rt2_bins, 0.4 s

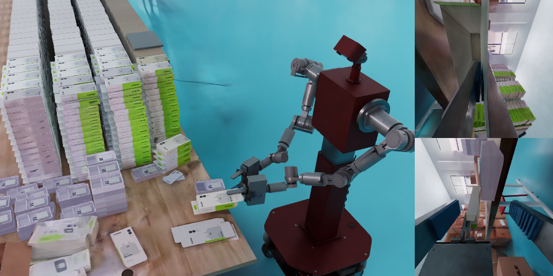R 495 -91 23, 93 37 -1, -1 -1 -100, 74. L 565 26 77, 99 -15 1, -1 0 100, 2. Base. Head 0 54. Camera 1154 1298 1339, -29 -77 -56, -94 35 0

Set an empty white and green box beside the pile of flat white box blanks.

0 130 129 128 129 126 127 0 130 125 126 128 125 133 249 128 128 128 128 128
